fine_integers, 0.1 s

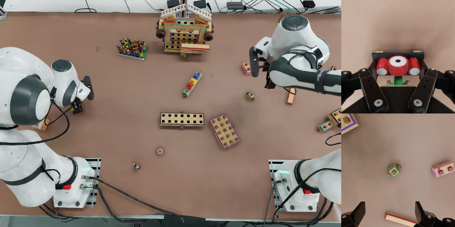R 411 -368 205, 0 -17 -99, 100 -2 0, 82. L 350 572 23, -8 24 -97, -94 -34 0, 69. Camera -49 58 1044, 33 1 -95, 1 -100 -1
41090,-36839,20528,21494,21127,-1812,8235,34962,57168,2316,-24351,17061,3137,6865

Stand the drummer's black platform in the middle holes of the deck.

41096,-36854,20527,21492,21129,-1812,8218,34994,56745,5539,-24366,17012,3155,2864
